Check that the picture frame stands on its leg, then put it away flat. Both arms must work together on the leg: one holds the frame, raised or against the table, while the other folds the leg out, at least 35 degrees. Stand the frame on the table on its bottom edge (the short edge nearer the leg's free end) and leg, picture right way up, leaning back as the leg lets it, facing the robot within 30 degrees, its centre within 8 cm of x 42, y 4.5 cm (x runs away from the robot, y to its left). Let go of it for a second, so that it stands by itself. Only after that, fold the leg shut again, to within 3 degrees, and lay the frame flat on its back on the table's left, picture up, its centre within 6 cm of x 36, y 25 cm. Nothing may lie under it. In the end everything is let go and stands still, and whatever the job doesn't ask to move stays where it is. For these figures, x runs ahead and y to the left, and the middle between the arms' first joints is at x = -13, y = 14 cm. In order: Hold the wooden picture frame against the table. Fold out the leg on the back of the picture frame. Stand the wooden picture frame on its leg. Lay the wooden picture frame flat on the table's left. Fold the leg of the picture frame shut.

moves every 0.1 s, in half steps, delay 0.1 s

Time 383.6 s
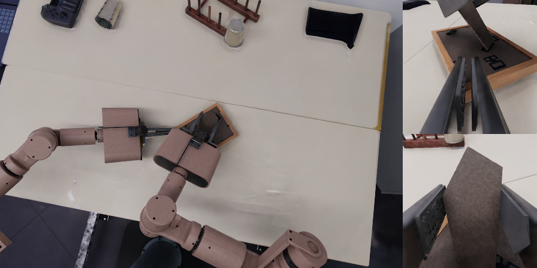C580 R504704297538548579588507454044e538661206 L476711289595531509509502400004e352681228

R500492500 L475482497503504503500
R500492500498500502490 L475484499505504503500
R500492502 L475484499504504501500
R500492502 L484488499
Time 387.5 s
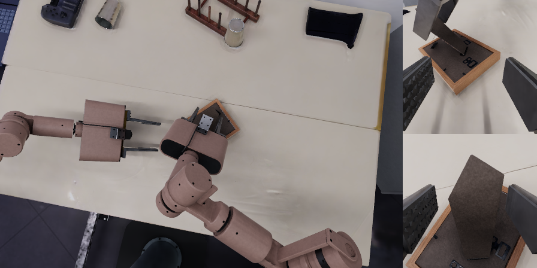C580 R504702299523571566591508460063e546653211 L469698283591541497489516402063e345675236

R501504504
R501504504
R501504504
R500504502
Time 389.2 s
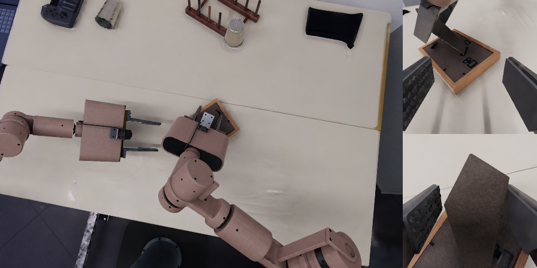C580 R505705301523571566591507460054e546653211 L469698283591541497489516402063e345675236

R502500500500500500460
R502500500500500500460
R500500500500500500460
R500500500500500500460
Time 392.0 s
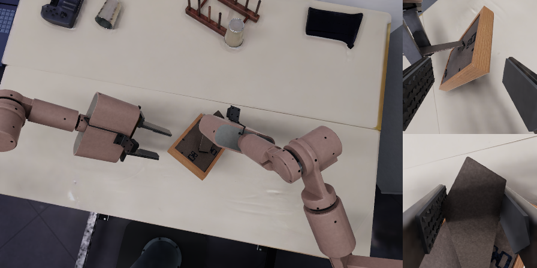C580 R505695293463584540586547480043e573649206 L475682276579559484451545425063e355656252

R499496494493494514490 L507486494509508504500
R499496494492494512490 L505488495507506503500
R499496494494496511490 L505490495507506503500
R497496495493496514490 L505494497507506503500
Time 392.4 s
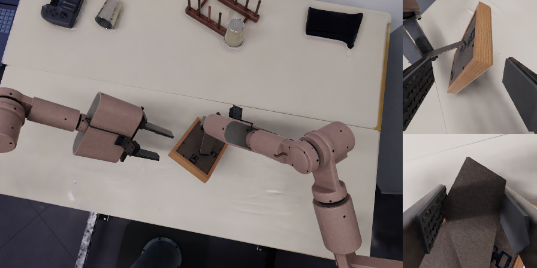C580 R505694291455582534583553482043e574649206 L476679274577562483446548431063e356654254

R498498492491494514490 L507494496504506501500
R498498492491494514490 L507494496504504501500
R496496493493494514490 L505496497504504501500
R497498497496496509490 L503498497
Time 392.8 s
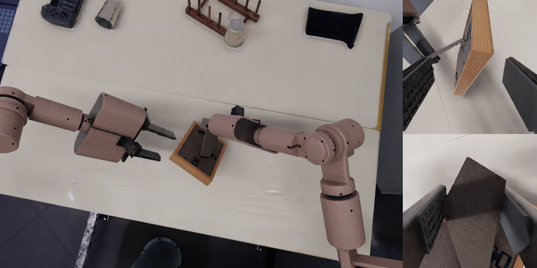C580 R504693290445579527578560483043e574649206 L477678274575563483443550434063e358652255

R497498497495496507490 L503500497
R497498495494496509490 L504502499
R497498495494496509490 L506504499
R497498497495496507490 L506504499
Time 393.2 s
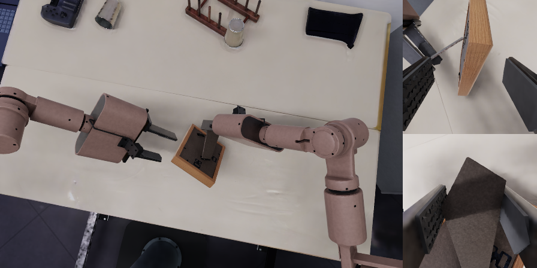C580 R504694289440577522575564483043e573649206 L478679273575564483443550435064e359652255

R495498495495498507490 L504502499
R495498497496498509490 L504502499
R497498497496496509490 L504502499
R497498497497498507490 L502502500
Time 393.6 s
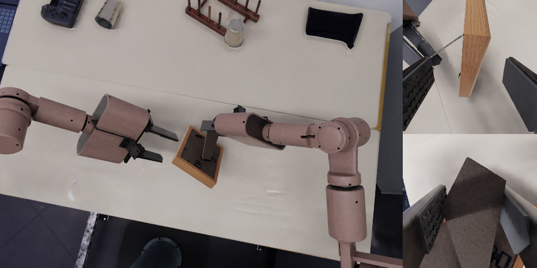C580 R504694288435574519572567483044e572649206 L478679273575564482442549435064e359652255

R497498497497498505490 L502502500
R497498497495496507490 L503504497
R497498495493496508490 L504504499
R495496495495496507490 L504502499
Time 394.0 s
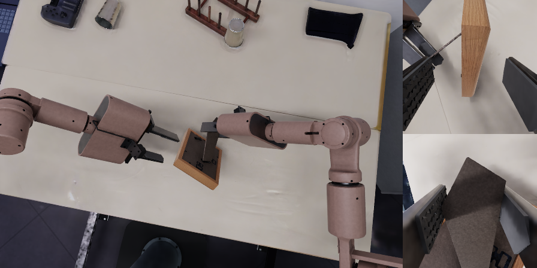C580 R503694287432572515570570483044e571649207 L479680273575564482442549435064e360652255

R495498497496496509490 L504502499
R498498498497498505490
hold
hold
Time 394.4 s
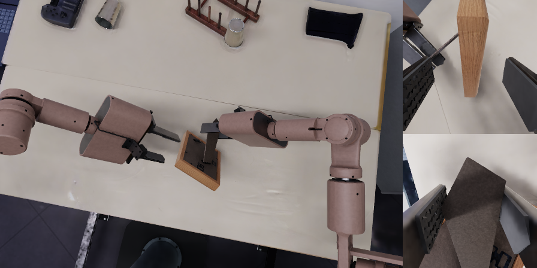C580 R503694286429570512568572482044e570648208 L479680273575564482442549435064e360652255

hold
hold
L509508496500502502485
L515514493498502502485
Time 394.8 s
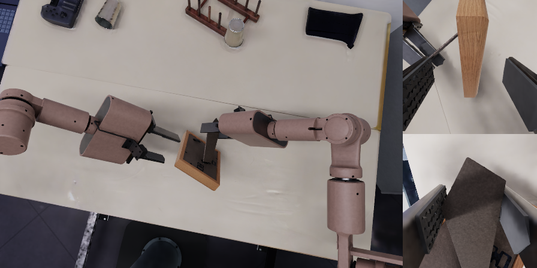C580 R503694286429570512568572482044e570648208 L480681272574564482442549435056e361652255

L518514490498502500493
L517512492
L515512493
L513510493498502500500
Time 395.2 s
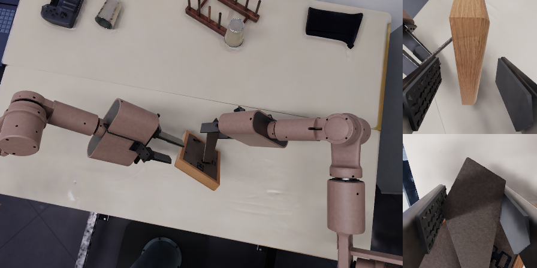C580 R503694286429570512568572482044e570648208 L483684271574564481441549435050e364652254

L511510494
L509508496
L509506496
L509506496
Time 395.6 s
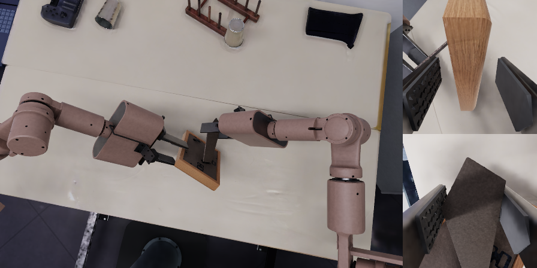C580 R503694286429570512568572482044e570648208 L485685270574564480441548435050e366653253

L509506496
L507506496
L506506499
L506506499
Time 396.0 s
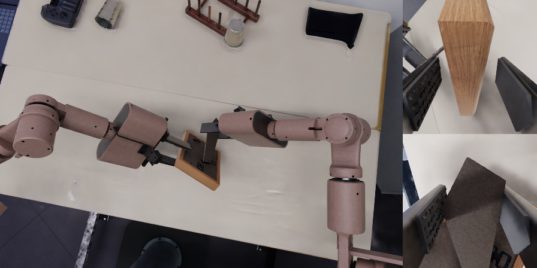C580 R503694286429570512568572482044e570648208 L487687269574564480441548435050e367653253

L506504499
L505504497
L503504497
L504504499
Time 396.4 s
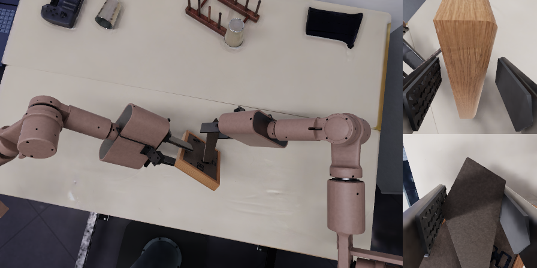C580 R503694286429570512568572482044e570648208 L488688269574564480441548435050e368653253

L504502499
L504502499
L504504499
L504504499
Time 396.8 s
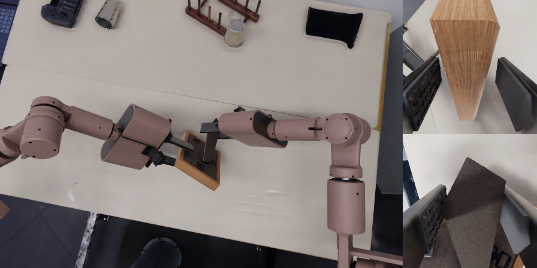C580 R503694286429570512568572482044e570648208 L489688269574564480441548435050e369653252

L503504497
L503502497
L504502499
L504504499
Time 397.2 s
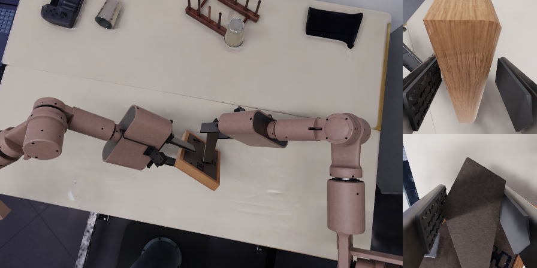C580 R503694286429570512568572482044e570648208 L489689269574564480441548435050e369654252

L504504499
L502502500500502500460
L502500500500502500460
L500498498498500500473
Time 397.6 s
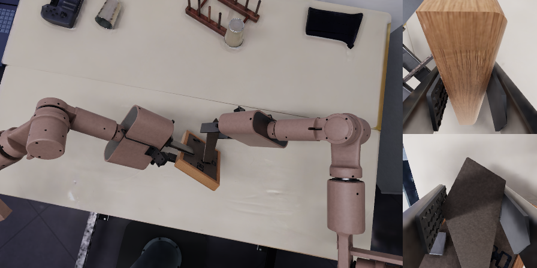C580 R503694286429570512568571482044e570648208 L490690269574564480440549437028e370654252

L500498500498498500473
L500500500500498500473
hold
hold
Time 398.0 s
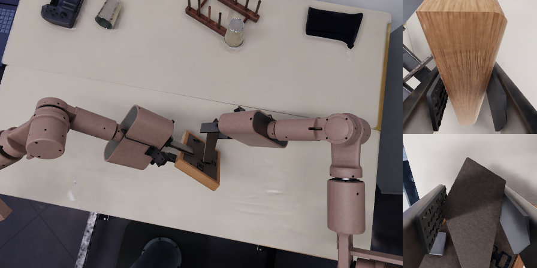C580 R503694286429570512567572482044e570648208 L490689269574564480440548436028e370654252

hold
hold
R500500500500500500519
R500500500500500500519
R500500500500500500513
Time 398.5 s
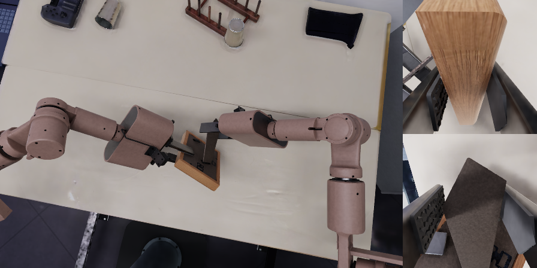C580 R503694286429570512567572482062e570648208 L490690268573565480440548436028e370654252

hold
hold
hold
R504496499 L500498502494496499490
R510490498 L499498504487492499490
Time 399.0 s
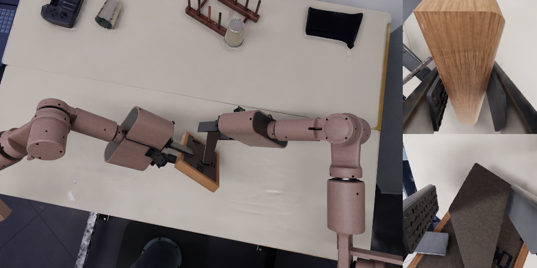C580 R503693286429570512567572482062e571648208 L490690269574565480441547435028e370654252

R516484499 L499498504482490500490
R520480498 L497498507478486501490
R518482498 L499498506482488500490
R518484498498500500460 L499500504484490499490
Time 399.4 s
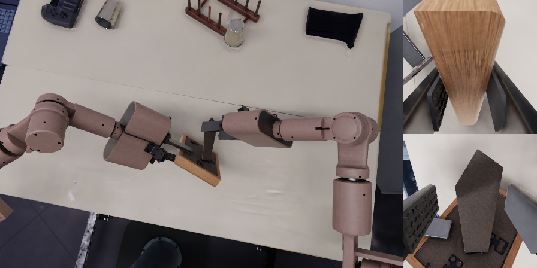C580 R506690286429570512567572482062e572646208 L489690270575562478447537424028e369654251

R520482498498500500460 L499500506484490501490
R522478497498498500466 L499498506484490501490e493492506
R520480498498498500479 L499498504485490499490e489494506
R520478498498500500493 L497500507485490499490
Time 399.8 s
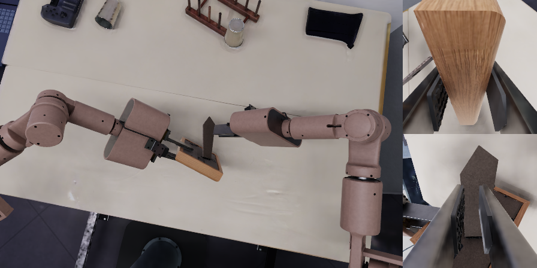C580 R510686285429569510567572482005e574644209 L489689271577559476453528416028e369654252

R520478498 L496504509484490501490
R522478497498498500500 L498502509484490501490
R520478498496498501500 L497500507485490499490
R512486499 L499500504492494500490
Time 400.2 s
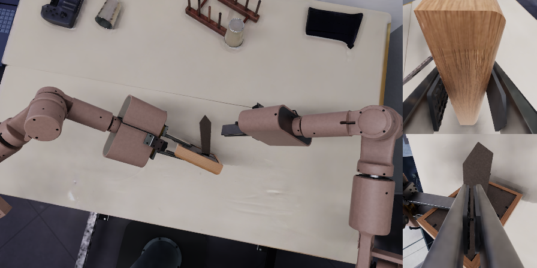C580 R514682284428569508567572481002e575640210 L489690272579557475459518411028e368654252

R512486499498498500500 L497502505488494501490
R518482498 L498504509482490500490
R518478498498498498500 L498502511482488500490
R514486497 L497502507488492501490
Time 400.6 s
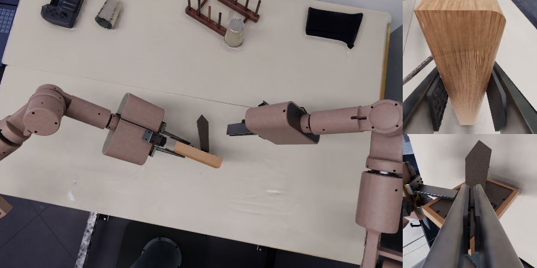C580 R517678284428569506567571481002e576637211 L488691274580555475465508407028e368655251

R512486499 L497502507486490501490
R512486499498500500500 L496504511480486500490
R512486499 L496504511482488500490
R506492499 L496504511480488500490e491498504
